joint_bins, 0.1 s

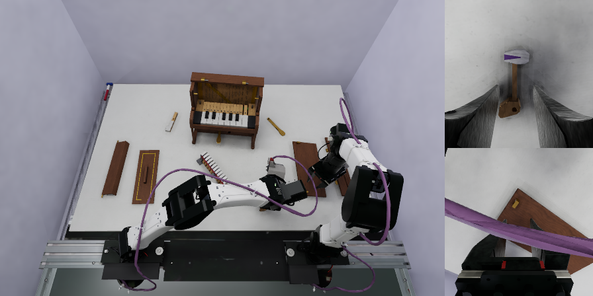R joints -11 91 57 -56 -1 44, 237 -326 67, 0 0 -100, 83 56 0, 34. L joints -75 135 108 -49 -27 -61, 183 -154 17, 50 -9 -86, -17 -99 0, 37. Camera -159 19 971, 51 -1 -86, 1 -100 1

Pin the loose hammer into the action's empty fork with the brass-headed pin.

128 128 128 128 128 128 96 128 127 127 129 127 127 102
